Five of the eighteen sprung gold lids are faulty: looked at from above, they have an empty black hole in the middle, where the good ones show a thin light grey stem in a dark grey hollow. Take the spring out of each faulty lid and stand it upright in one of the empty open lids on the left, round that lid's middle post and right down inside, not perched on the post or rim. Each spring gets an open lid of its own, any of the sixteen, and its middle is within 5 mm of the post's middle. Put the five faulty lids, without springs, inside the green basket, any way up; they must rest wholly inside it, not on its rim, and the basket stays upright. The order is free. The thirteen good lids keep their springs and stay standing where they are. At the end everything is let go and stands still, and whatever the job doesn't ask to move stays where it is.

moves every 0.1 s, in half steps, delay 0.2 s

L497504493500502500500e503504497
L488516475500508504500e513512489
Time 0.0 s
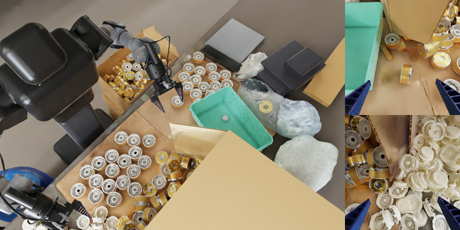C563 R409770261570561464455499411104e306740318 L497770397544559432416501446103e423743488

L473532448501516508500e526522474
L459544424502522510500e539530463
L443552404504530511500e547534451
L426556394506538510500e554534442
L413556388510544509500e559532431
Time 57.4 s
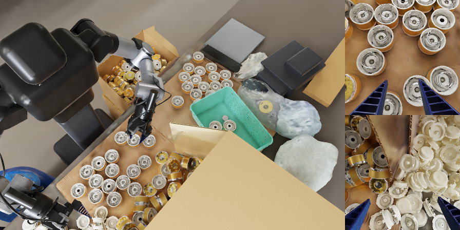C563 R409770261570561464455499411104e306740318 L442796357462577449417496556050e455750453

L361524411500550496500e499504361
L370524433502550488500e492492372
L395524453502542484500e490486392
L424520472500534485500e490484420
L458514486500520489500e492488454
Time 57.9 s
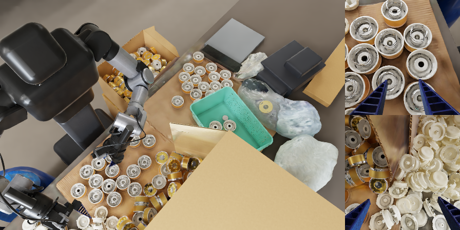C563 R409770261570561464455499411104e306740318 L409802336448580469447498585050e455752424

L485508495500508496500e497494482
L497502499
L500500500
hold
hold
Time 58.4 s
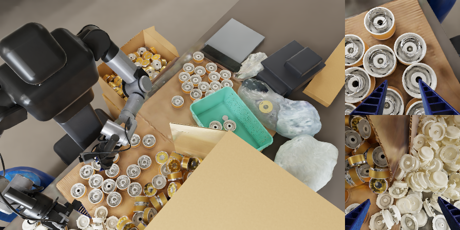C563 R409770261570561464455499411104e306740318 L403804334449582474455500589050e454750415

L499512498500500500463
L499524498500500500463
L500532500500500500476
L500534500500500500494e506496500
L498538501e510492498
L503540503
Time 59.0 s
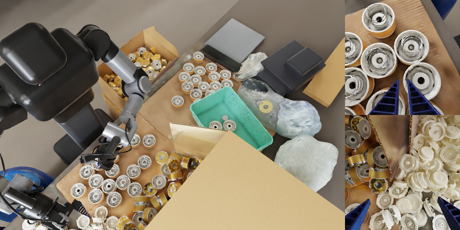C563 R409770261570561464455499411104e306740318 L403809334448581473455501589014e453751415

L501532504
L501522502
L497510499502500499486e507492495
L500504500502498499486e509492494
hold
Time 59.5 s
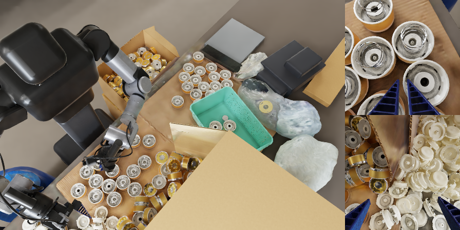C563 R409770261570561464455499411104e306740318 L403816334449582474455500589004e454750415

hold
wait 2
L500484500
L500468500
L500428496
L499396498
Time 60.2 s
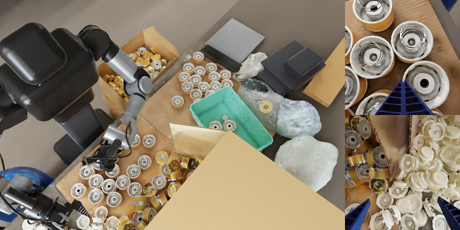C563 R409770261570561464455499411104e306740318 L403813334449582474454500589002e457748415

L533402517496496500498
L566426541497488499498e556470555
L582440554501482497498e556468570
L576436552499484498498
L576436552497484499498
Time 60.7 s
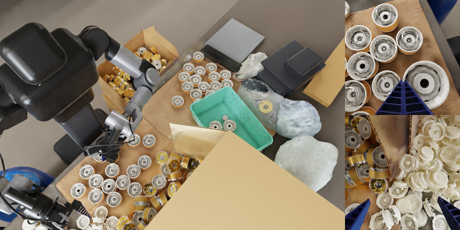C563 R409770261570561464455499411104e306740318 L414792342452583470447500585002e466741423

L576438552499484498498
L577438553500484500498
L578438551499482498498
L581438552499482498498
L579438553499484498498
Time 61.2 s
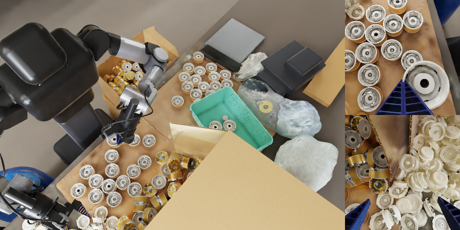C563 R409770261570561464455499411104e306740318 L435776356458583463434500575002e475731442

L583438553499482498498
L581438552499482498498
L581440552501482497498
L581440552502482499498
L583438553500482500498
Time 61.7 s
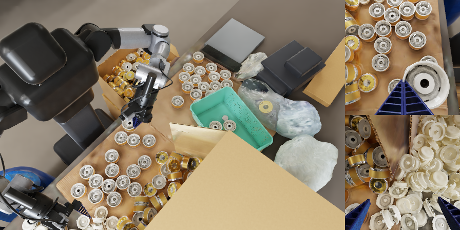C563 R409770261570561464455499411104e306740318 L455760370465584458424500565002e478717460

L585438552499482498498
L583440553501480497498
L583440553502480499498
L549464530500490500498
L516488509
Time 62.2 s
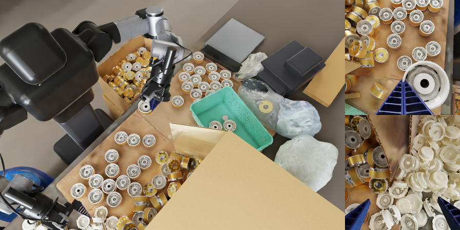C563 R409770261570561464455499411104e306740318 L476745384472584454414500552002e476706472

hold
hold
hold
L509500496498494501498e500504500
L540504486498482501498e502510495
L579510477496466500498e504518488
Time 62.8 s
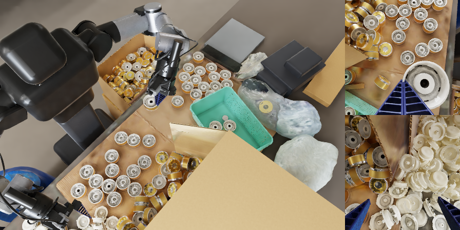C563 R409770261570561464455499411104e306740318 L478743385474584453413500549002e475705473

L614518472494450502498e506528483
L639528475495436504498e508534476
L658542485496428506498e509538468
L663556500498424507498e509540462
L663572515501420508498e509540458
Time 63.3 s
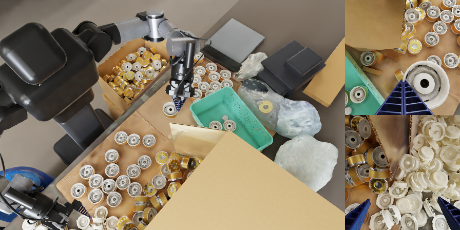C563 R409770261570561464455499411104e306740318 L510750379498582443400500503002e477711468

L650584526504422509498e508538454
L632596540506426510498e506536450
L610598549509432507498e504534451
L585596552511440506498e503528454
L564586548510450504498e502522456
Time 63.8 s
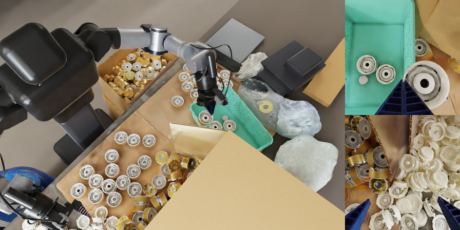C563 R409770261570561464455499411104e306740318 L548772388530585458423496437002e478721457

L546572544512460504498e500518463
L528552534510472503498e501512470
L516528518504484500498e500508483
L507510506e500502494
hold
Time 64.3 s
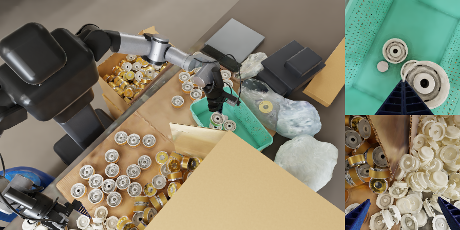C563 R409770261570561464455499411104e306740318 L558789398538589476447500415002e478726449

hold
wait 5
L500526500
L500552500
L494568502
L497566503
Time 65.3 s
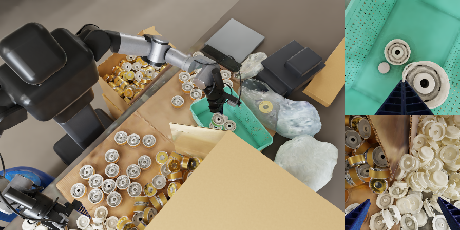C563 R409770261570561464455499411104e306740318 L559793398539589476447500415002e478727447

L497546503
L497526503
L501508502502502499516
L498504501502502499516
L499502498500500500512
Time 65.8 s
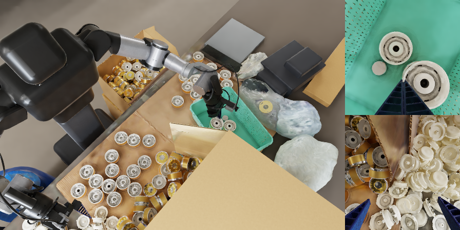C563 R409770261570561464455499411104e306740318 L559803398539589476447500415005e476730445

hold
hold
hold
hold
L500478500
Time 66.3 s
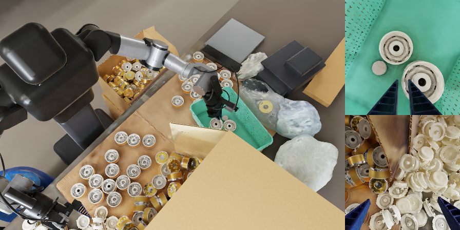C563 R409770261570561464455499411104e306740318 L559803398539589476447500415017e477730445

L500456500
L504442500499500498533
L500446500500502500533
L500434500500502500521
L501418497
L503410497
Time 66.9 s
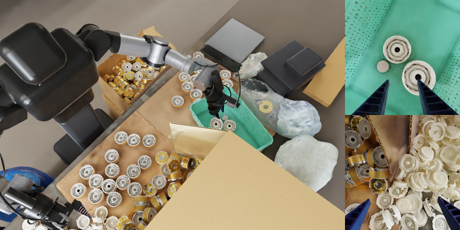C563 R409770261570561464455499411104e306740318 L558790399538590477447500415049e478726448

L501412497
L501448497
L501482497
L496502501
hold
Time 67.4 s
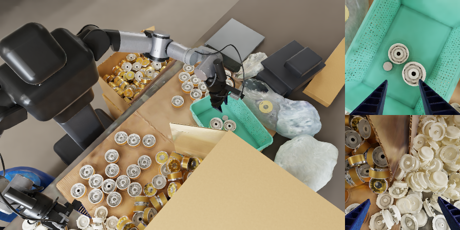C563 R409770261570561464455499411104e306740318 L559774398539589476447500415050e480720450

hold
hold
L495504498500502500500e498502501
L480510487502510499500e495510504
L459516473503522501500e491518510
L437522460503532501500e485526517
